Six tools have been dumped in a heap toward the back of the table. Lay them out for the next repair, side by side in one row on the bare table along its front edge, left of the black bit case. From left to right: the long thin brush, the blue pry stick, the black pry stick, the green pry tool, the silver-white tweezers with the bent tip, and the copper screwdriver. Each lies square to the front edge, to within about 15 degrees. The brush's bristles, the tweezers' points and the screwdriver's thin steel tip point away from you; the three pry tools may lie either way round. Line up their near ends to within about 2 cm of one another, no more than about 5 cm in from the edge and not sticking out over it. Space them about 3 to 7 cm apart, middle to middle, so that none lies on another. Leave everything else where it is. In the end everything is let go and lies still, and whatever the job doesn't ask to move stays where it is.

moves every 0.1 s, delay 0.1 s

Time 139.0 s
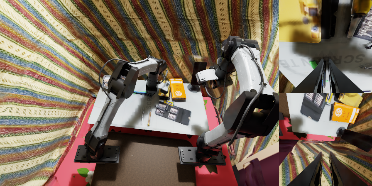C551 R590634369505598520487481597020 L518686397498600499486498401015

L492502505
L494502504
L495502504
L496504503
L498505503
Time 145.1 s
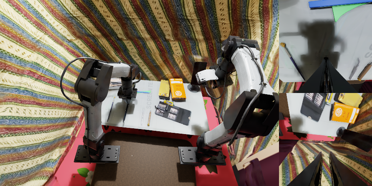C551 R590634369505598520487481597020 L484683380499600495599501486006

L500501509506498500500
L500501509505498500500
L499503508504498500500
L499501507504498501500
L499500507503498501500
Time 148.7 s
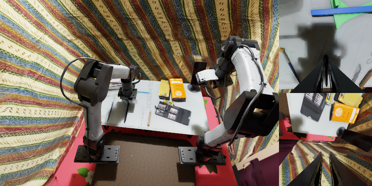C551 R590634369505598520487481597020 L484684383500600501599500488016

L501469519502513506500
L501479528502516508500
L498493531499517510500
L496507529496516511500
L495514517494513510500
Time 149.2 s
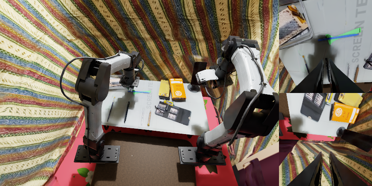C551 R590634369505598520487481597020 L487670396498599512597505477016

L494516514495513510500
L494517513496513510500
L496518516497514509500
L496520513497512508500
L496522507497509506500
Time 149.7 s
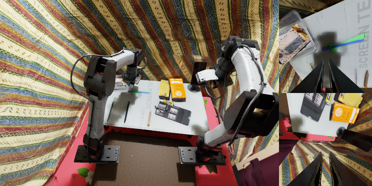C551 R590634369505598520487481597020 L487672404491599513592514463016

L497522502496506505500
L497523500496504504500
L498525500497503503500
L498526500497502502500
L498528498497502502500
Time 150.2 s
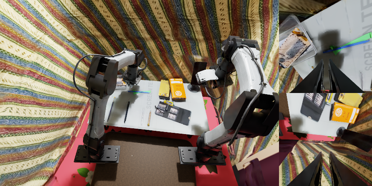C551 R590634369505598520487481597020 L486674406488598513590516459016

L498527497496502503500
L497525496493525506500
L497522496490548509500
L498521496488567512500
L497520495486576513500
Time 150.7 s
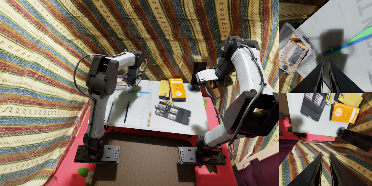C551 R590634369505598520487481597020 L487676406489598514577518439016

L497520495486581514500
L498520495485583514500
L498520495488562511500
L498520495490539507500
L499520495492521504500
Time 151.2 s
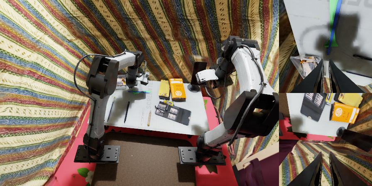C551 R590634369505598520487481597020 L486676406488598515502515401016

L499520494493511503500
L499520494494507502500
L499519494495504502500
L499517495495502501500
L499511495497501501500
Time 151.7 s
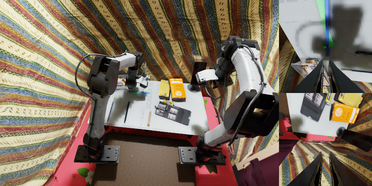C551 R590634369505598520487481597020 L486679406487598513488511401016

L500505497
hold
hold
hold
L500504500
L499508501
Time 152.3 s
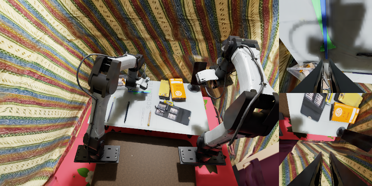C551 R590634369505598520487481597020 L486681405486598511487510401016

L499510502
L499509502
L499510502
L498511501
L498512501
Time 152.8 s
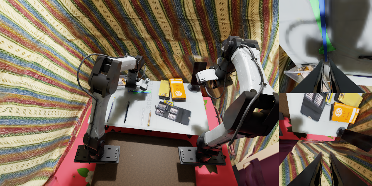C551 R590634369505598520487481597020 L486684405487598512487510401016

L498512501
L499509501
L499506502
L499504501
L499503501
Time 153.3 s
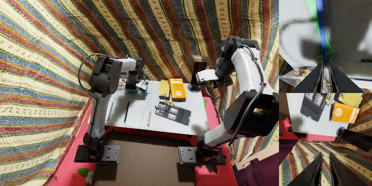C551 R590634369505598520487481597020 L486686405486598511487510401016

L498503500
L498503500
L498503500
L499502500
L499502500
L499501500499500501495
L499501500499500501495
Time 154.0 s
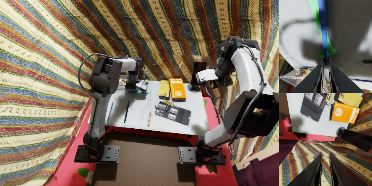C551 R590634369505598520487481597020 L486687406487598512488510401015

L499501500499500501494
L500500501500500500495
L500494501500500500495
L500488502500500500495
L501477502
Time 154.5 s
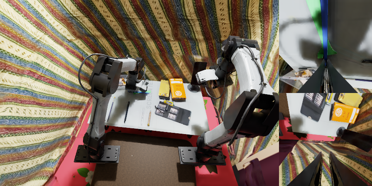C551 R590634369505598520487481597020 L485687405486598511488509401006

L501466501
L501459499501500500505
L500456497
L499464495504477497500
L499470496508454494500
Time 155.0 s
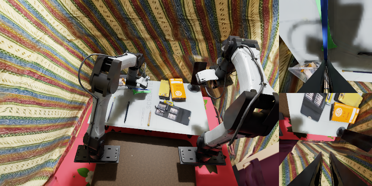C551 R590634369505598520487481597020 L486680407486598510489508401006

L499475496511435492500
L500476498514425491500
L497476487510435491500
L493477475506449492500
L489478462503462493500
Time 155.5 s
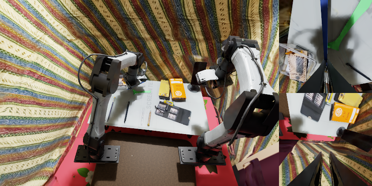C551 R590634369505598520487481597020 L484679404484599506555514418006

L489479457502471493500
L491481459502476493500
L492483461502479493500
L492486462502479494500
L492487463502480494500
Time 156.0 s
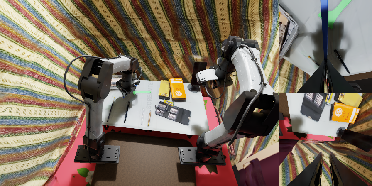C551 R590634369505598520487481597020 L478677387486599498579510440006

L492489462501481495500
L491490462501481495500
L491492462501481495500
L491494461501481495500
L491496461501481496500
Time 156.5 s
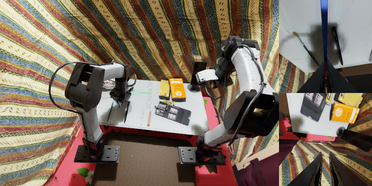C551 R590634369505598520487481597020 L472677370490599491591506458006

L492497463500482496500
L496496476501486496500
L498499482501486497500
L499502484500486497500
L498505482500485498500
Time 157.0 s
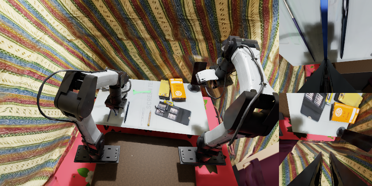C551 R590634369505598520487481597020 L469679358493599486597503475006

L498503486501487498500
L501502493502491498500
L502502499503494497500
L503503501504496497500
L502504500503497498500
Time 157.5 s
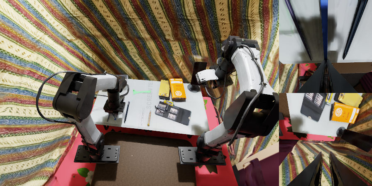C551 R590634369505598520487481597020 L468682354495598483599502486006

L502505499503498499500
L502506499
L502505498
L502502498
L502499499
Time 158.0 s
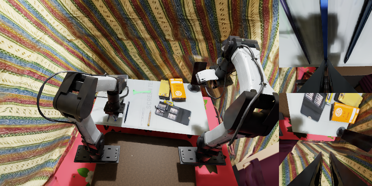C551 R590634369505598520487481597020 L468685354496599485599502487006

L501498499
L501498498
L501498497
L501498497
L501498499
